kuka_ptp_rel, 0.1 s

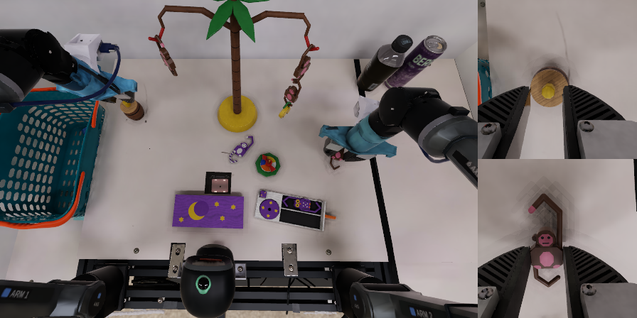R joints -2 101 -63 2 56 17, 313 -286 34, 0 2 -100, -30 -95 -2, 30. L joints -2 109 -87 0 55 0, 443 284 94, 29 0 -96, -1 -100 0, 29. Camera 140 -27 583, 28 1 -96, 1 -100 -1

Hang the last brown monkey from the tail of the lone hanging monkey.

R: PTP_REL {A1 4.13, A2 -4.70, A3 3.41, A4 1.29, A5 -3.88, A6 -0.56}
R: GRIP(25.7)
L: GRIP(29.8)
